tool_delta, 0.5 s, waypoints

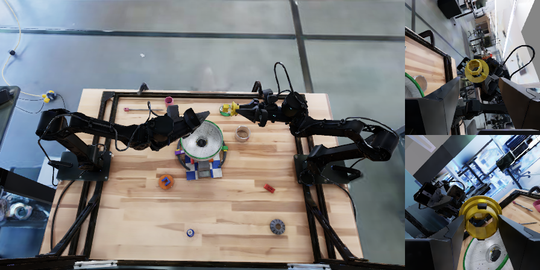R 136 760 457, -99 -7 9, 2 67 75, 37. L 13 741 418, 82 12 56, 26 -95 -19, 46. Camera 1024, 1 91 42, 100 -1 0

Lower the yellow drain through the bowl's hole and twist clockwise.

R506497508507507501463 L499505510500504493501
